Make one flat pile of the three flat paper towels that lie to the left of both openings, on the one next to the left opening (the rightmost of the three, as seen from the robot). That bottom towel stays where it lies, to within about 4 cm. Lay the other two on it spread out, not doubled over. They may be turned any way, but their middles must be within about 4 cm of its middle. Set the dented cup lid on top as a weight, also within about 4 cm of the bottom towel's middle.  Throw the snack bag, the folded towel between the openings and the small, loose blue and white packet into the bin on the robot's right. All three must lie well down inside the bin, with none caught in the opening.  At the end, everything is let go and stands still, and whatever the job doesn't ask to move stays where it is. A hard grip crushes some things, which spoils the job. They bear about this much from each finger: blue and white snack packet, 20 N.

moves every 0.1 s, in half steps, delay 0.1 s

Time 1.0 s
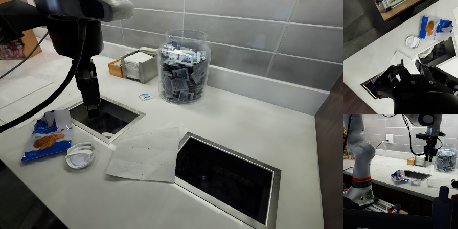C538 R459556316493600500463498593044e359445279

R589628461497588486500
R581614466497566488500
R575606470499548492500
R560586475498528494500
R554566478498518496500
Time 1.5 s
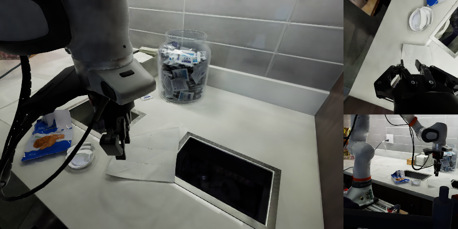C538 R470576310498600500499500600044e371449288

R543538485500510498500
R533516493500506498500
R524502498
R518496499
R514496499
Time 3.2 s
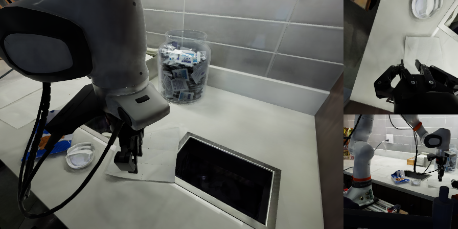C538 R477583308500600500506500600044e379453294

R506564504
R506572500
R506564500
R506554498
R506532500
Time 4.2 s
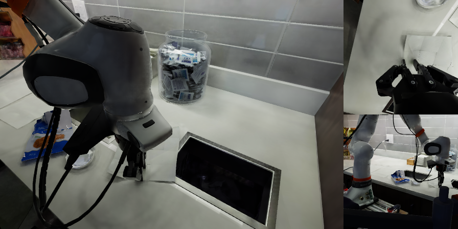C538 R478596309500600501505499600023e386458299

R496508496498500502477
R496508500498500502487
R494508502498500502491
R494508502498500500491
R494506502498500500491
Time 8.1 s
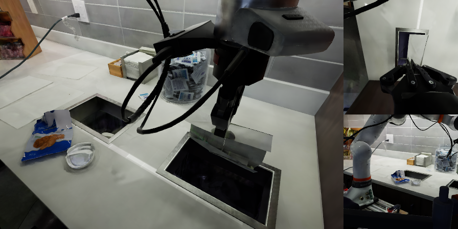C538 R523559307500600501548499588009e403473301

R521624514500506498491
R515582511500506496491
R510550505502506496491
R506510502504504496491
R506484502504504496491
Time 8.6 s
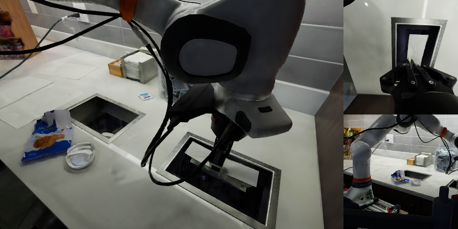C538 R526587308498600498549503587009e411485304

R504470504504504496491
R504466506504504496491
R504466506504504496531
R504466506504504496531
R502468506504504498530
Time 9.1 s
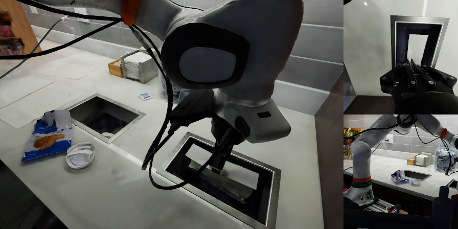C538 R526586308499600499549502587013e412486304

R498476504502504498522
R496486502502502500513
R492498501
R490506499
R490508499
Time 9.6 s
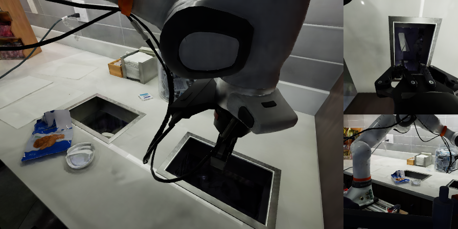C538 R527582308501600500550499586040e411484304

R492504497
R496500498
hold
hold
hold
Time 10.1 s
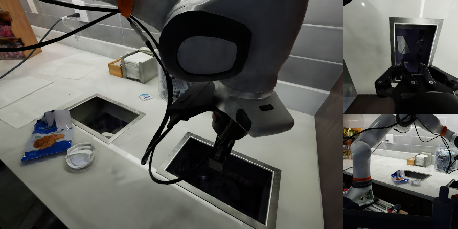C538 R526583308500600500550500586040e411484304

hold
hold
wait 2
R477482506498498502500
R459464515496496502500
R417438533492492503500
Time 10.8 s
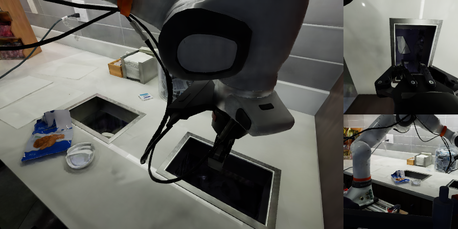C538 R525582308499600500550500587040e408481304

R382418549490490505500
R349420560482484505500
R326428562476478504500
R312456563470474504500
R308478561468470503500
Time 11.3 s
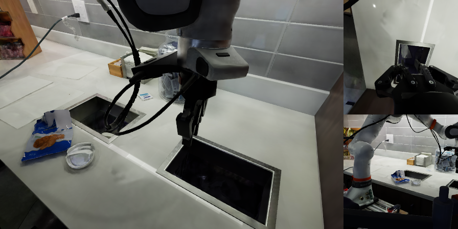C538 R505569318497599489541511591040e395468307

R313494559468470501500
R319500558468468501500
R327498554470468500500
R329496554470468500500
R331492555470470500500
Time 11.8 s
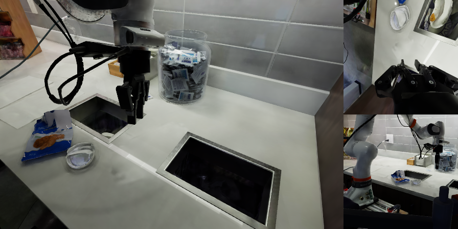C538 R467568333498593463518536591040e373455306

R333490557470470500500
R335488559470470500500
R339488559468468499500
R341490561468468499500
R345492562468468499500
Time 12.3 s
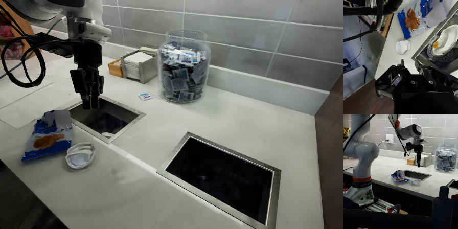C538 R433568345506583444498556583040e362450305

R351500562468468499500
R359510561466468501500
R379528556472476498500
R399546554478482496500
R432554545486490497500
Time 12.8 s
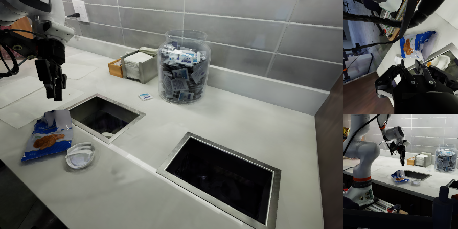C538 R405569354517572433482569570040e355451310

R455552536490496497500
R482536529
R496522526
R504512526502506500500
R504508526502506500500
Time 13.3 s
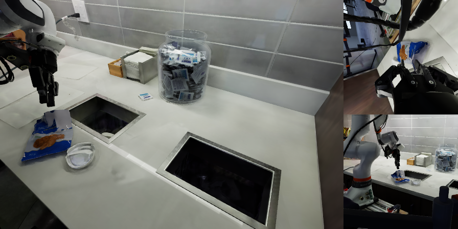C538 R397575357522567429480574564040e353454316

R502506524502506500500
R502508522502506500500
R505508518
R505506512
R502504506
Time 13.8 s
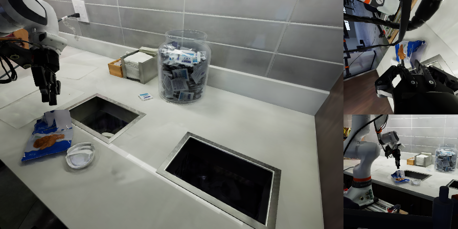C538 R398576359520568430482573566040e353455318

hold
hold
R496496498
R498496498
R500496498
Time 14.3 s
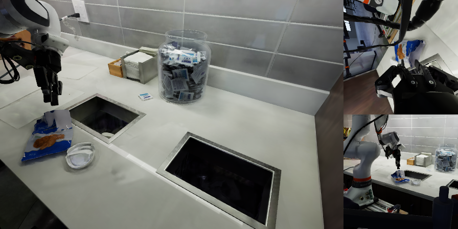C538 R398576360520568429482574565040e353456320

R500496498
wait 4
R503522486
R506548474
R509560467
R511570463
R513568463
R517562465
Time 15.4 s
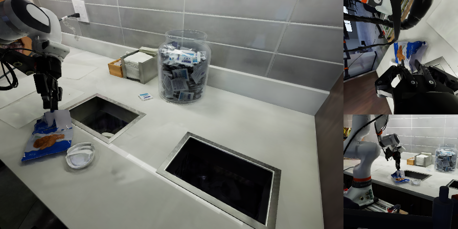C538 R398581356519567428482574564040e353456320

R516546475
R515532485
R513522493504496498500
R512518497506496498500
R512518499506496498500
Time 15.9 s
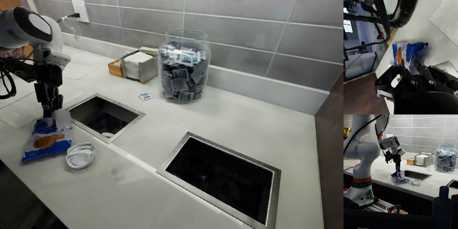C538 R398586352518567428482574564040e354457321

R510514497
R506508496
R502504498
hold
R496498502
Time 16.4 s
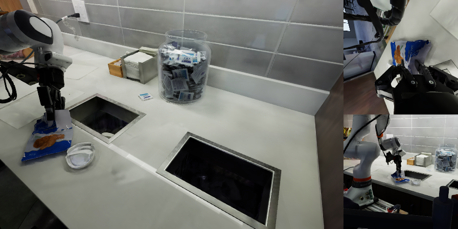C538 R400588352520568430482573566040e355457321

R498496502
R498496500
R500496500
R500496500
hold
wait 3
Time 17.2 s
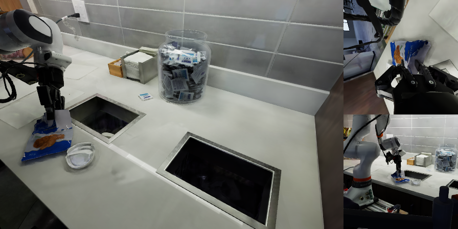C538 R400588352520569430481573566040e355457321

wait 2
R500500498498500500479
R500500498498500500479
R500498498498500500482
R500498498498500500491
hold
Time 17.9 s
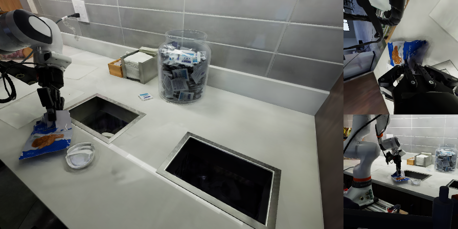C538 R400588352520568430481573566019e355457321

hold
hold
hold
hold
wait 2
R500474502
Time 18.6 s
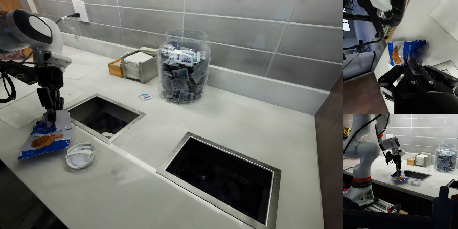C538 R400588352520568429482573565019e354456320

R500448502
R500432504
R499424508
R499444508
R499466508
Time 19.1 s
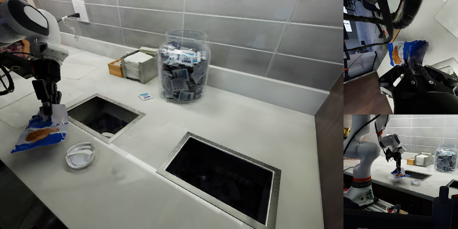C538 R400579351520567429483574565019e354454316

R500484506
R500496506
R500500504
R500500504
R500500504
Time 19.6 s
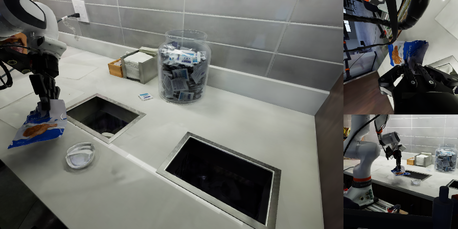C538 R400577351520568429483573566019e354453314

R500500504
R500500504
hold
hold
hold
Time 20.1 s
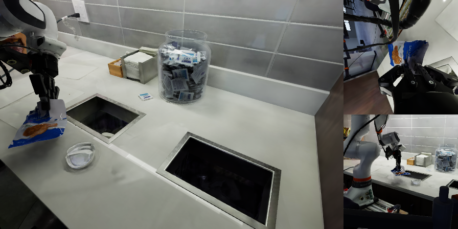C538 R400577352520568429481573565019e354453314

hold
hold
hold
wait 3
R525498488500496500500
R552496474500492500500
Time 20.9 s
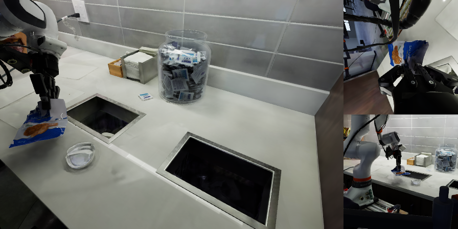C538 R400576352520568430481573565019e354453314

R602490450500486500500
R638490431502480500500
R661490415506476502500
R666492407508474505500
R664490407510472505500
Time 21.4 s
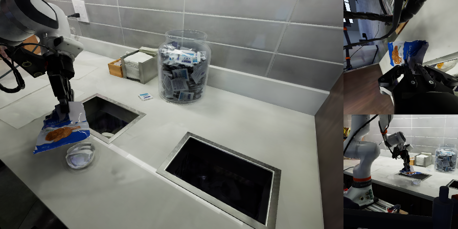C538 R427573341529564429475577559019e358452311

R660490413510470505500
R659492425510468505500
R660496433510468505500
R663498447510468505500
R670500458510468505500
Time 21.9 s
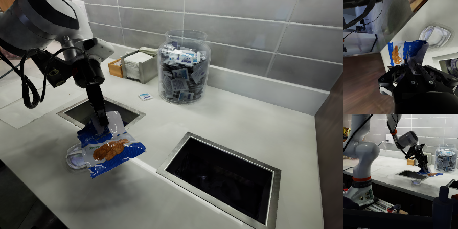C538 R457570326539565435466576556019e365451306

R681502472508468503500
R692508485506468500500
R697514496502468500500
R702518504500468500500
R706522509500468500500
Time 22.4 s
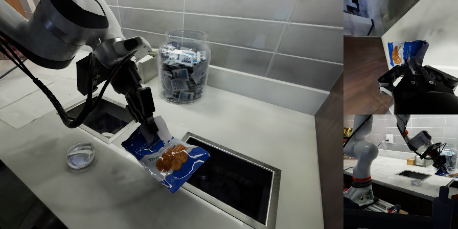C538 R490568319548568445455573551019e374455307

R710524511500468500500
R676548510519474518500
R644572510533480535500
R598584510544486548500
R567582509550492550500
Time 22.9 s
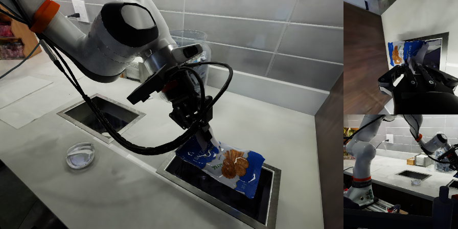C538 R520573317547577456440564548019e391467312

R545566512545494542500
R529552512535496533500
R517534517522498520500
R511522519513500511500
R505514518510500505500
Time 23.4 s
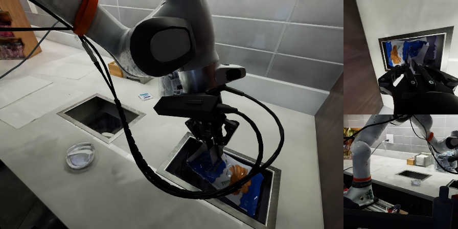C538 R527582316528593475427538557019e403474303

R503508516508502503500
R501506508508502503525
R504506504506502502525
R504504500504502502523
R504504500504500500514
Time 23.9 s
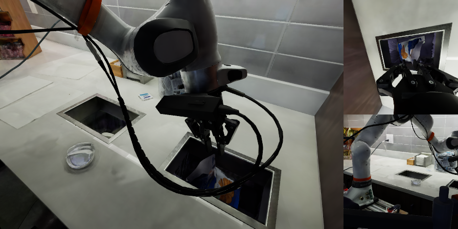C538 R527583318527594478426535558035e404475303

R502504502502500500505
hold
hold
hold
hold
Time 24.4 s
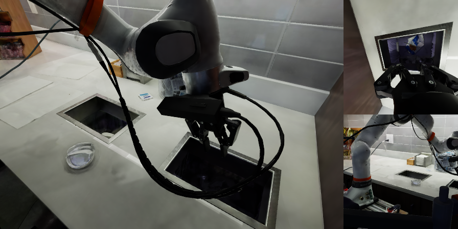C538 R527584319526594479426534558045e405476302

hold
hold
hold
hold
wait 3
R486482519504504500528
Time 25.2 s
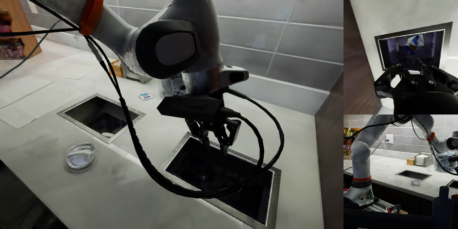C538 R527584319526594479426534558045e405475302

R473464536508506501528
R439448579516512499526
R409438613522516500517
R377448636526520502507
R356464645528520502500
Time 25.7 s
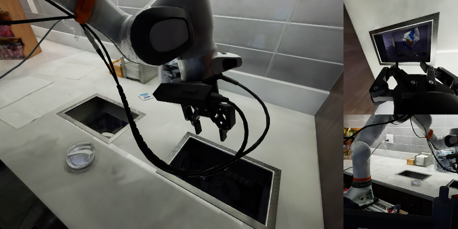C538 R523579331527595486429530564073e402473304

R348480642528520502500
R350490638528522500500
R355496635528522498500
R357496635528522498500
R359494635528522498500
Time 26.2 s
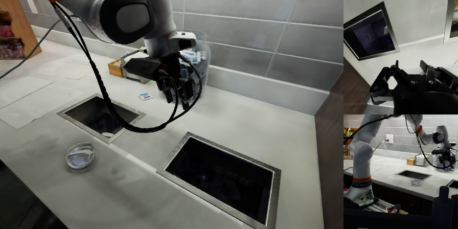C538 R501576362526597500436517575072e391465308

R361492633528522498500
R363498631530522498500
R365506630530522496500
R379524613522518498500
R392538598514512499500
